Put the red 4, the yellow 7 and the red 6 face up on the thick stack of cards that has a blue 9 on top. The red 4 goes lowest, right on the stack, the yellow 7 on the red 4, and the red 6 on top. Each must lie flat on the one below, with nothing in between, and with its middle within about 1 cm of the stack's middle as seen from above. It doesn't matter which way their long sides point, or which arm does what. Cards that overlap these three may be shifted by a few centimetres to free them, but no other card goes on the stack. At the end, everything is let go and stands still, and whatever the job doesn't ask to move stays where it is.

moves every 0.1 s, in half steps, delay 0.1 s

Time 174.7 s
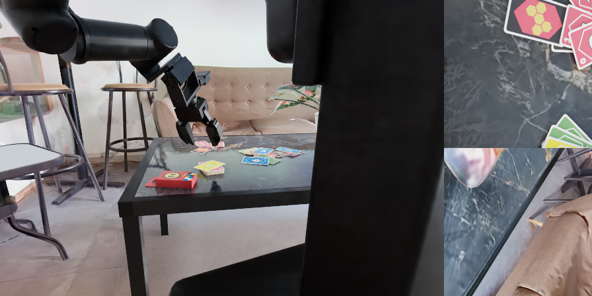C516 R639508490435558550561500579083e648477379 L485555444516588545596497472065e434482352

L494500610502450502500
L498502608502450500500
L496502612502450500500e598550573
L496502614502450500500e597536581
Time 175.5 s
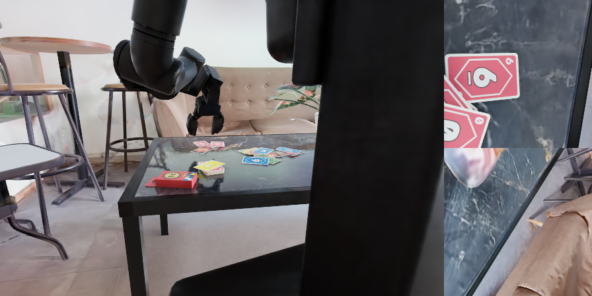C516 R639508490435558550561500579083e648477379 L481556486483587547594500534065e465497380

L493502524500492502500e495488524
L500502506e486492509
L498502498
L498504498
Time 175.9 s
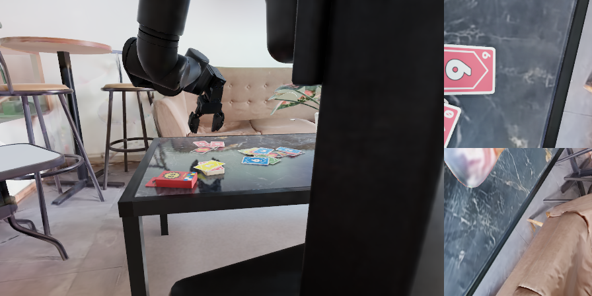C516 R639508490435558550561500579083e648477379 L481555492481586546592500539065e467495386

L498504498
L498504498
L498502498
hold
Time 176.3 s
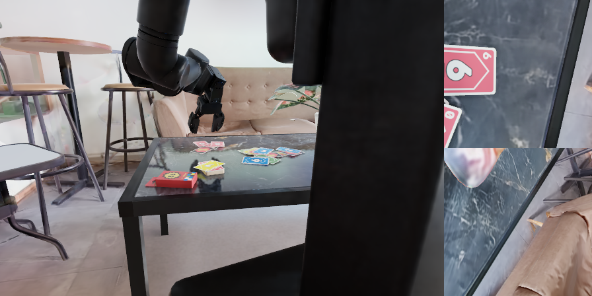C516 R639508490435558550561500579083e648477379 L481555492480587546592500539065e466495386

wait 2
L496508506
L493514514
L484526529
L482534541500502500500e484474539
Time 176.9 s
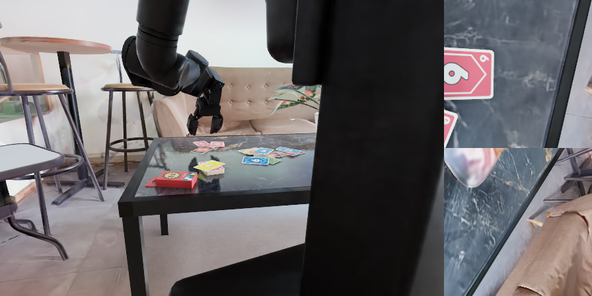C516 R639508490435558550561500579083e648477379 L479559494481587546592500539065e466493389

L482542543e486470543
L478546539
L485538525
L497524514
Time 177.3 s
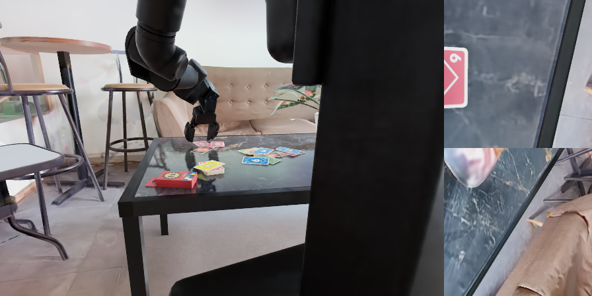C516 R639508490435558550561500579083e648477379 L475567501481587546592500538065e465489395

L502514508
L502508502
L504504496500502500492e484494501
L504500494500502500492e480494499
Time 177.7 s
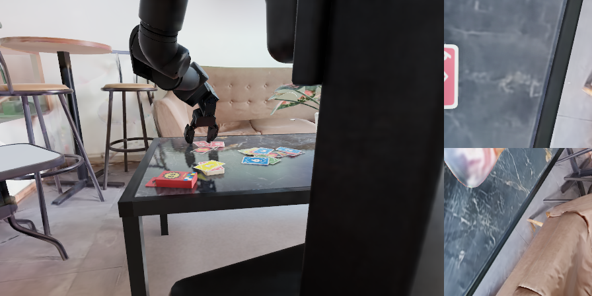C516 R639508490435558550561500579083e648477379 L475569503481586547592500539066e466488398

L504500492498502500480
L506500494498500500483
L506502494500500498488
L506506494500502498492
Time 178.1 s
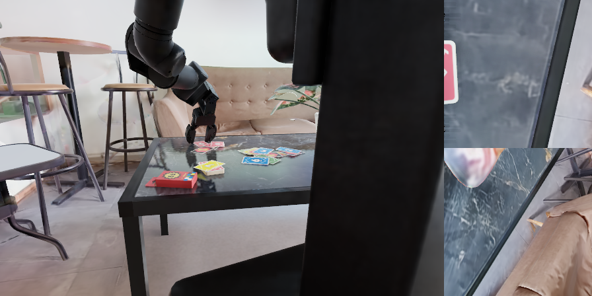C516 R639508490435558550561500579083e648477379 L475568503480586547592500538054e463487398

L504504494498502500492
L504500496498500500492e488492505
L504500496e488492503
hold
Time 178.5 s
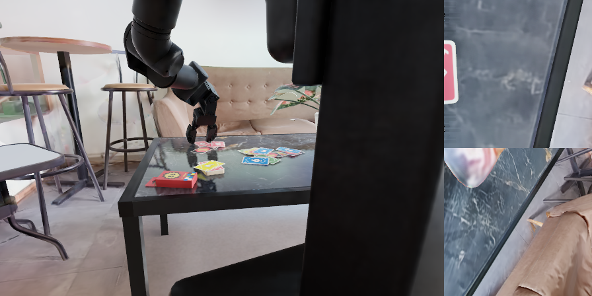C516 R639508490435558550561500579083e648477379 L476568503481586547592500538054e462486398

hold
hold
L486500497
L474498497
L464498496
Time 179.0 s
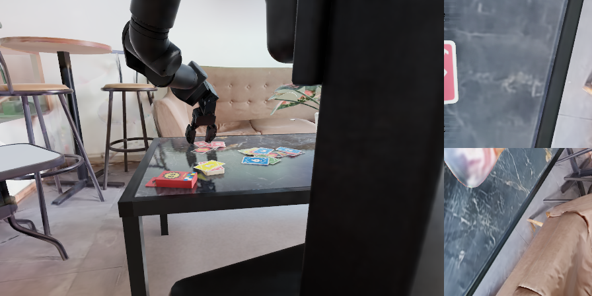C516 R639508490435558550561500579083e648477379 L474568502481586547593500538054e461486397

L460498496
L469468488
L481438479
L509436443502502498490
